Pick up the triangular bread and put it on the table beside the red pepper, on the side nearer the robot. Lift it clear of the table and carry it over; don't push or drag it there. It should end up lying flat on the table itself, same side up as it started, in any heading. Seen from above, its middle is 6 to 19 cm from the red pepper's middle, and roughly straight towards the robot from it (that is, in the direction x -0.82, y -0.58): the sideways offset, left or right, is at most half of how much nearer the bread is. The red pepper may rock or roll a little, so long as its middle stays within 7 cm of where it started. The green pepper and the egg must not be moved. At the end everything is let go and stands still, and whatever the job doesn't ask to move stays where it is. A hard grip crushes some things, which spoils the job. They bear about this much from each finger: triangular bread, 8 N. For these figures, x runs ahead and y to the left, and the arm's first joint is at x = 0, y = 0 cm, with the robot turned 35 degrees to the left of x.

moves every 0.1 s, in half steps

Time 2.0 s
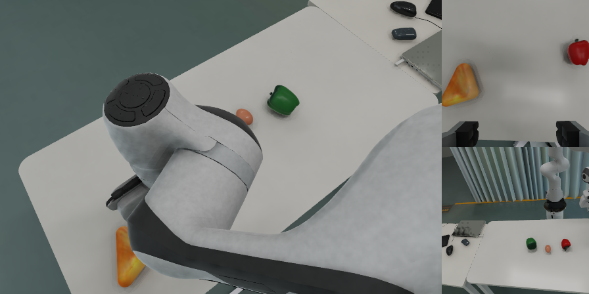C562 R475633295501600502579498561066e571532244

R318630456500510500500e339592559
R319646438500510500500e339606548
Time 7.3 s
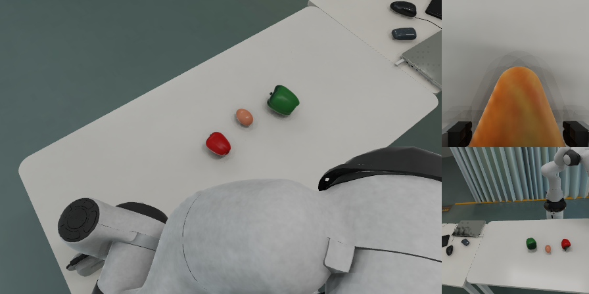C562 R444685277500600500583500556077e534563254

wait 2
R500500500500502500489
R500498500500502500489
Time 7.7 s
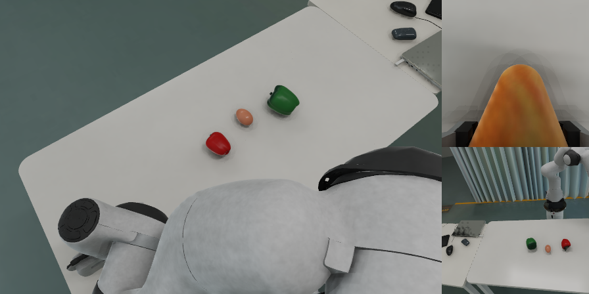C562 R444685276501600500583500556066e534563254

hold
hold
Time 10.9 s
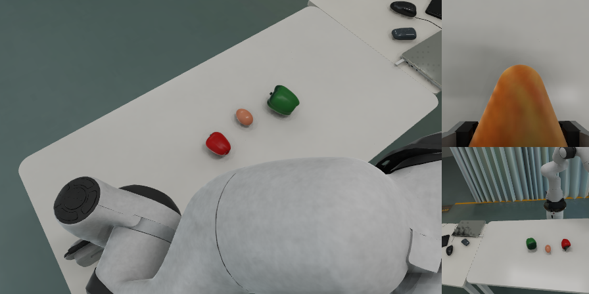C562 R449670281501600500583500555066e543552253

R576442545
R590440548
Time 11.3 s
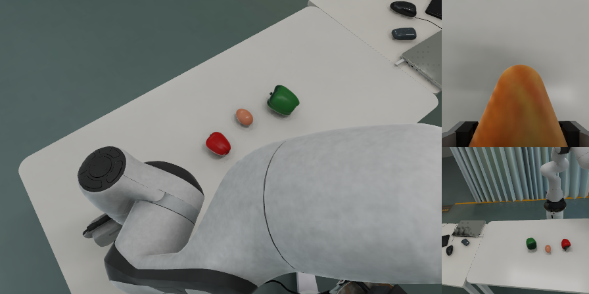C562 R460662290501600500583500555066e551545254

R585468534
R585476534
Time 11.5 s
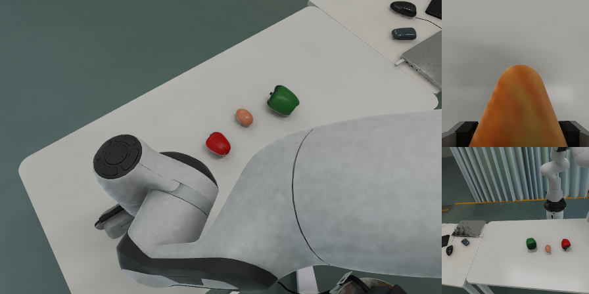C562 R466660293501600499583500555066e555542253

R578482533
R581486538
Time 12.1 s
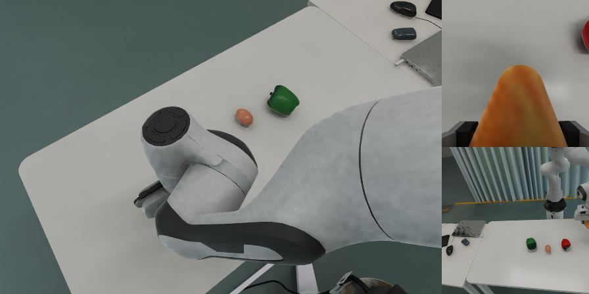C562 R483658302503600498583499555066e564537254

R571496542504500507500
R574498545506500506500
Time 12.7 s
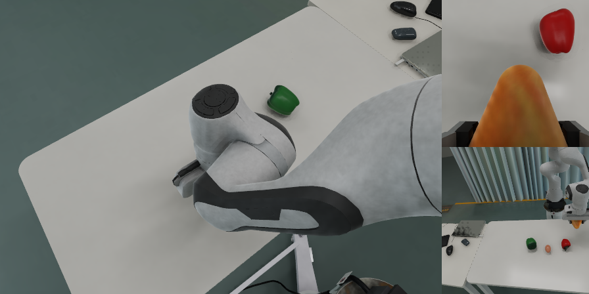C562 R500658312503600498583499555066e570535254

R569500544506500506500
R568512545506500506500
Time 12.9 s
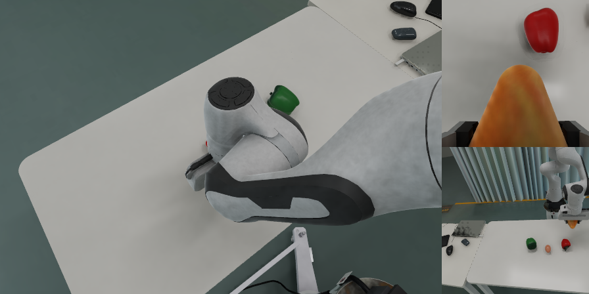C562 R506658316503600498583499555066e572534254

R566526544506500506500
R558532538504498504500
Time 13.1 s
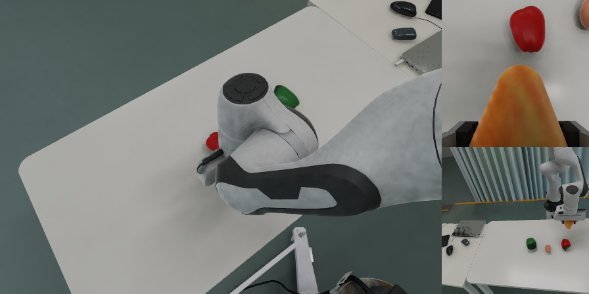C562 R511659319503600498583499555066e573534255

R548552534504498504500
R540570531504500504500
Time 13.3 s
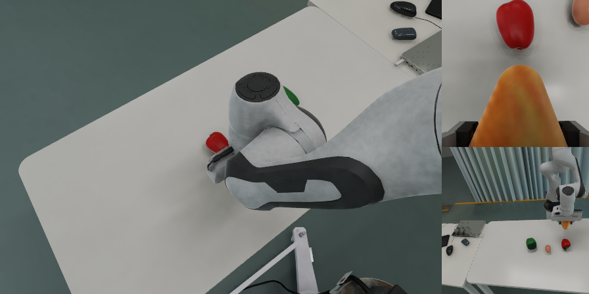C562 R515662321502600498583499555066e574534256

R527578527504500504500
R517584523
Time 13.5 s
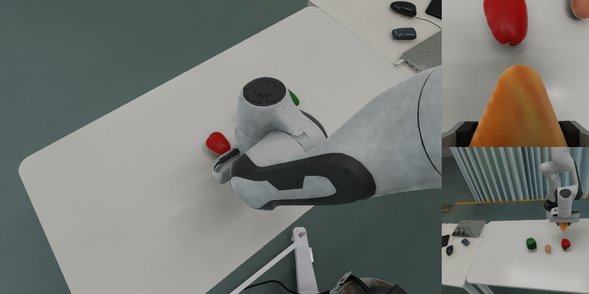C562 R518667322502600498583500555066e572536259

R508580520504500504500
R501572518506500503500
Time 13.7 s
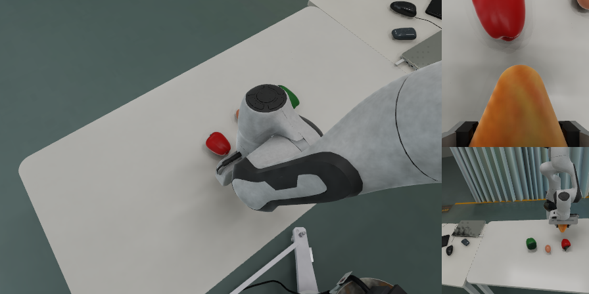C562 R519672322502600497583500555066e570538262

R499556516506500503500
R496548516506498503500
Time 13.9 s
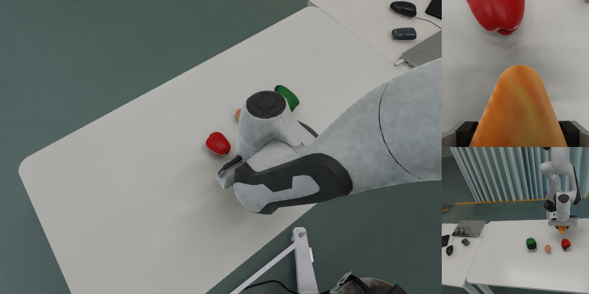C562 R520676322502600497583500555066e569540264

R494540517506498503500
R493536518506500503500
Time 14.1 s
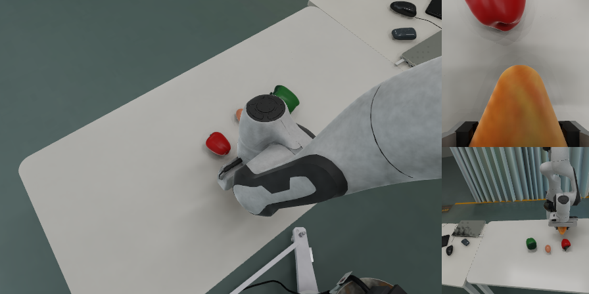C562 R520678322502600497583500555066e568541265

R491534520506500503500
R491528520506500503500
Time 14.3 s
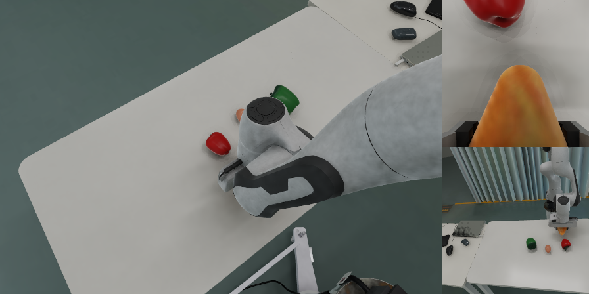C562 R520680322502600497583500555066e567541266

R490528521506500503500
R490528521506500503500
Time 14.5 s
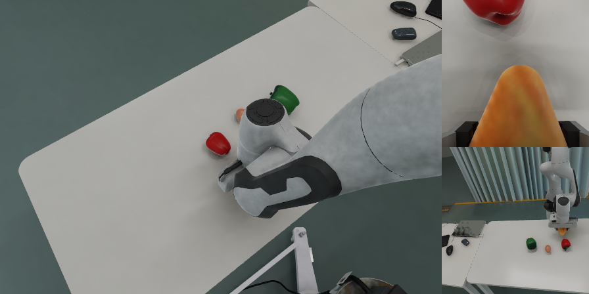C562 R520681322502600497583500555066e566542267

R490530521506500503500
R490526521506500503500
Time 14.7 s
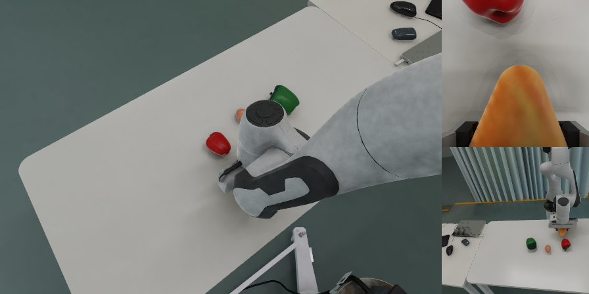C562 R520682322502600497583500555066e566543267

R491522520506500503500
R490516518506500503500
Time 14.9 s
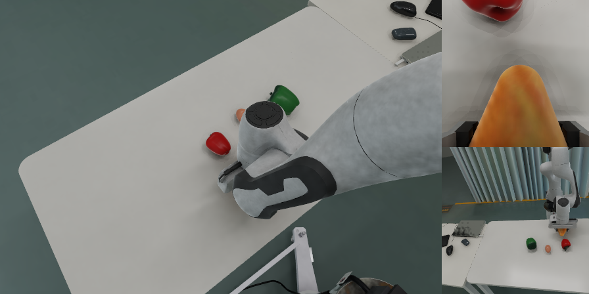C562 R520683322502600497583500555066e565543268

R490512518506500503500
R489512520507500504500
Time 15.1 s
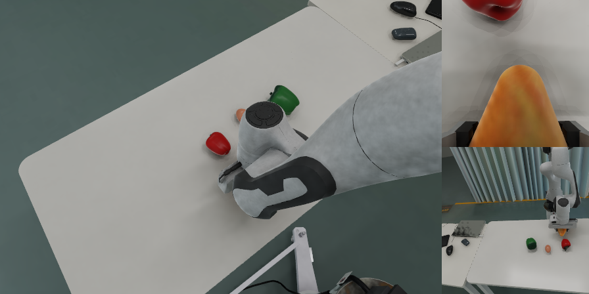C562 R520683322502600498583500555066e565543268

R490510518507500504500
R493512516
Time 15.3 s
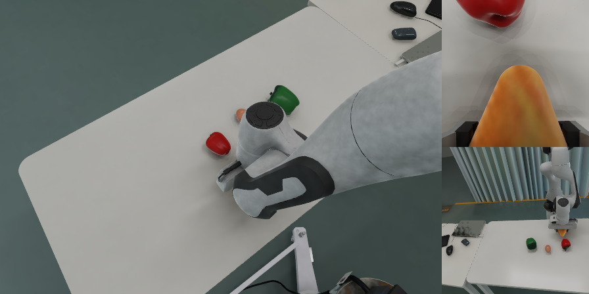C562 R519684323501600499583500555066e565544268

R496510510
R497506506
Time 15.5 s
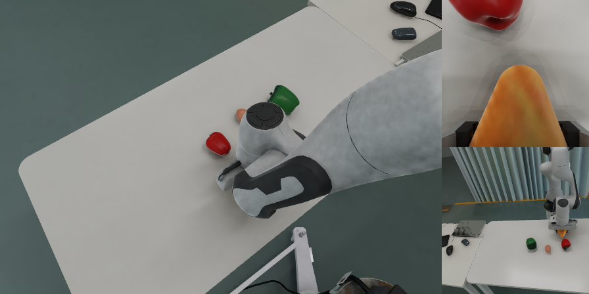C562 R519685324500600500583500555066e564545269

hold
hold
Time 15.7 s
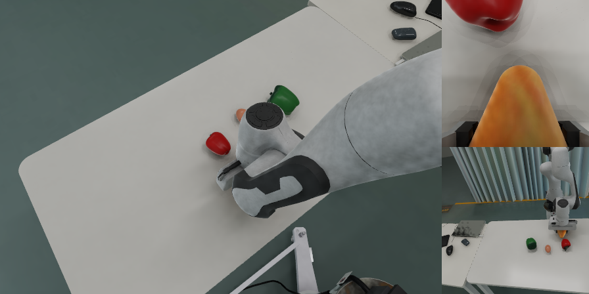C562 R519685325500600500583500555066e564545269

hold
hold
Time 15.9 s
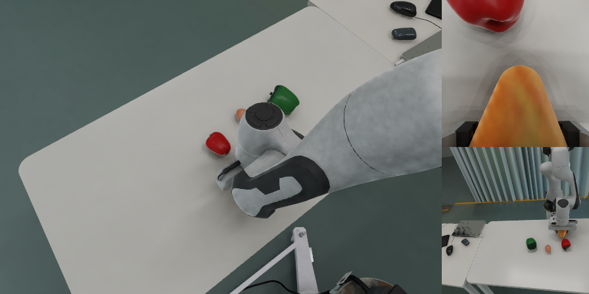C562 R519685325500600500583500555066e564545269

hold
hold
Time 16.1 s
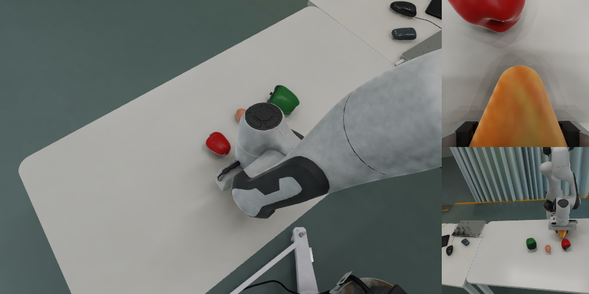C562 R519685325500600500583500556066e564545269

hold
R501498499499500499511
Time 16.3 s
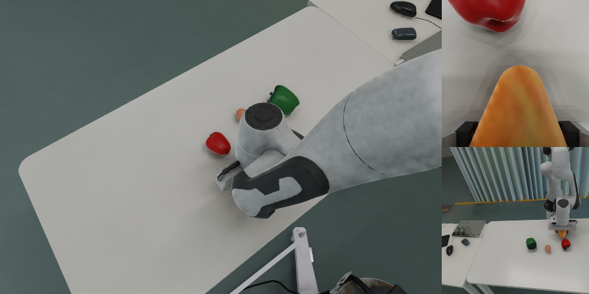C562 R519685325500600500583500556069e564545269

R501498499499500499511
R501498499499500499506
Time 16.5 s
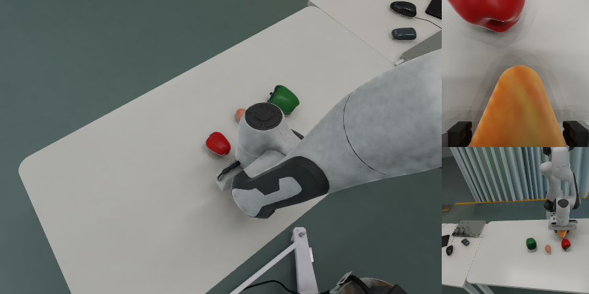C562 R519685325500600500583499556077e564545269

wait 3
R499484501
R497470506
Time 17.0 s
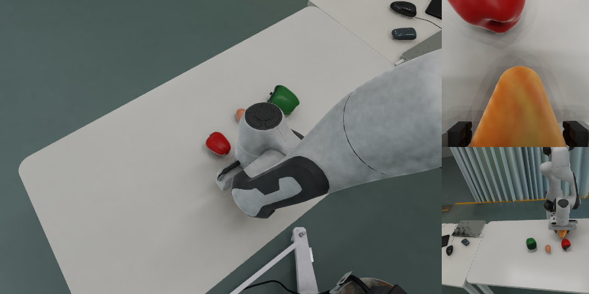C562 R518685325500600500583499556077e564545269

R494434508
R494402508
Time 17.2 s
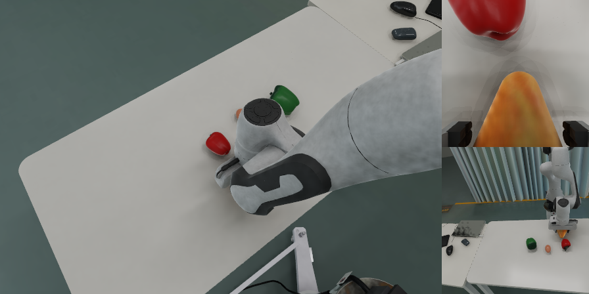C562 R518681326501600500583499555077e565543268

R497376506
R501364501
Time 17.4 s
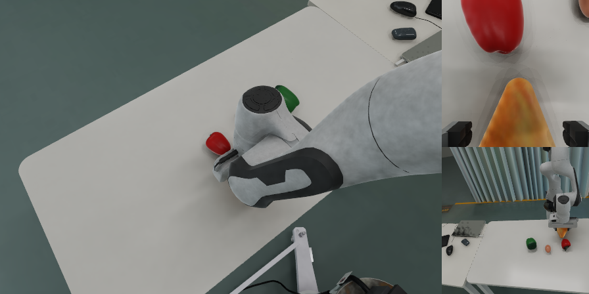C562 R517675327500600500583500555077e567541265

R504398496
R508438492
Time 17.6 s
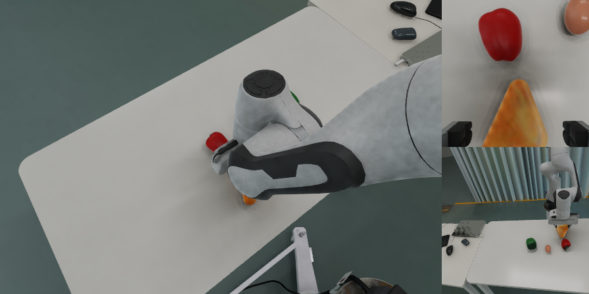C562 R516664328500600500583500555077e572536260

R510476490
R513500490
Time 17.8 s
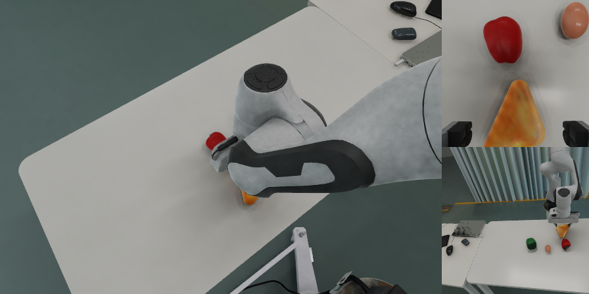C562 R516662328500600500583500555077e573535259

R514506489
R513506490
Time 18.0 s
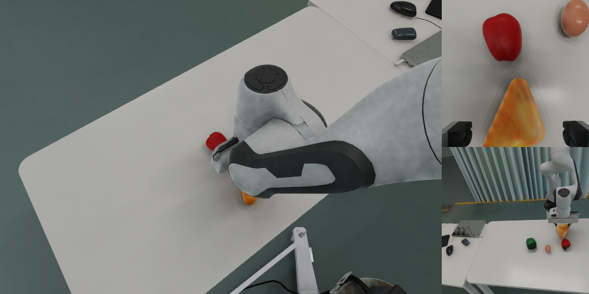C562 R516663327500600500583500555077e573535259

R510502493
R506500497
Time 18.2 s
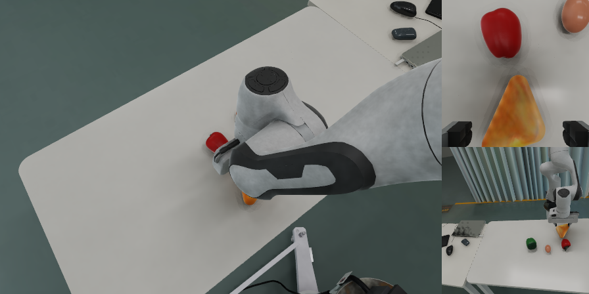C562 R517663326501600499583500555077e573535259

R503496500
R503496500
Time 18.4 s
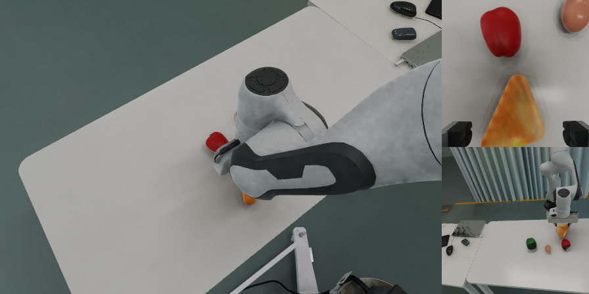C562 R517663326501600499583500556077e573535259

R503496500
R501496499
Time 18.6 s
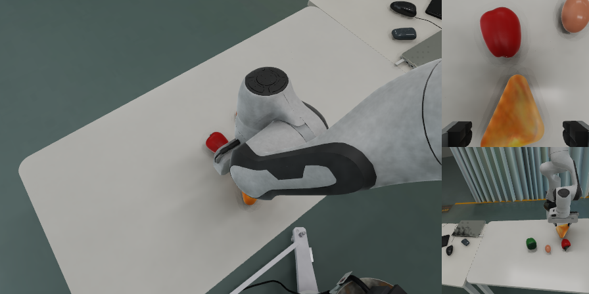C562 R517663327501600500583499556077e573535258

R501496499
hold
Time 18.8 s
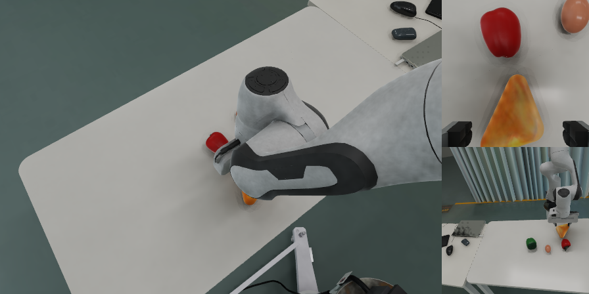C562 R517663326501600500583499556077e573535258

hold
hold
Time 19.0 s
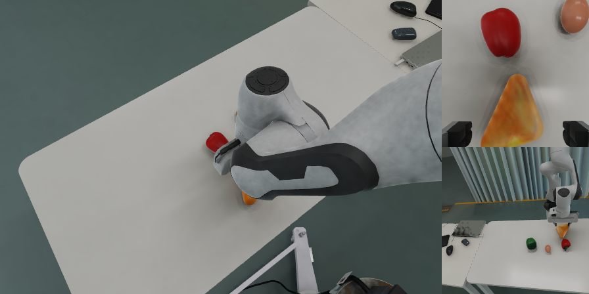C562 R518663326501600500583499556077e573535258

hold
hold
hold
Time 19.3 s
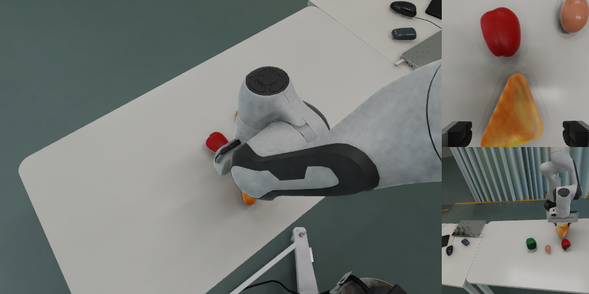C562 R518663326501600500583499556077e574535258

hold
hold
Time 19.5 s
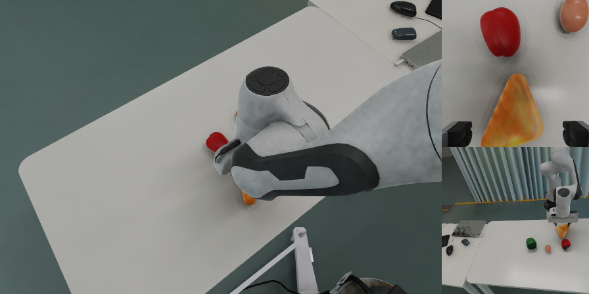C562 R518663326501600500583499556077e574535258

hold
hold
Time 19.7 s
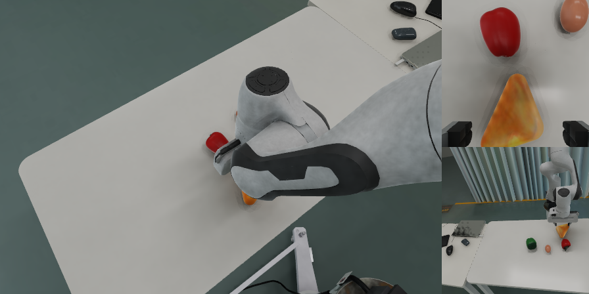C562 R518663326501600500583499556077e574535258

hold
hold
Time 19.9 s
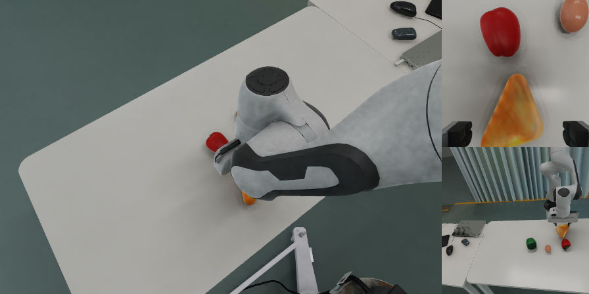C562 R518663326501600500583499556077e574535258

hold
hold
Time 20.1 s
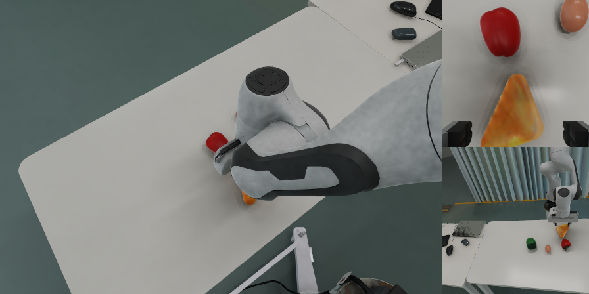C562 R518663326501600500583499556077e574535258

hold
hold
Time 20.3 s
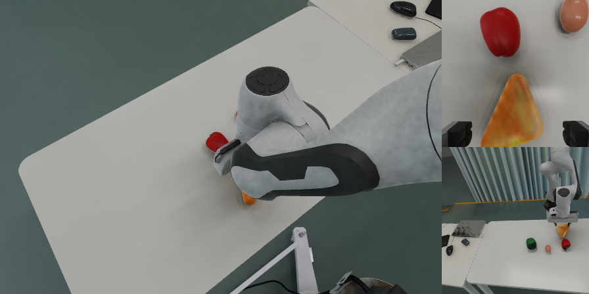C562 R518663326501600500583499556077e574535258

done
